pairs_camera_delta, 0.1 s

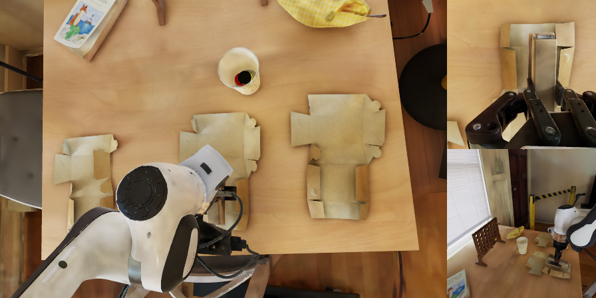R -21 96 798, 24 12 96, -97 2 24, 30. Camera 848, -24 -12 -96

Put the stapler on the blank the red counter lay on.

position x=+2 y=+2 z=+9 rotation rx=-0.1 ry=+0.0 rz=+0.1 grip=-30
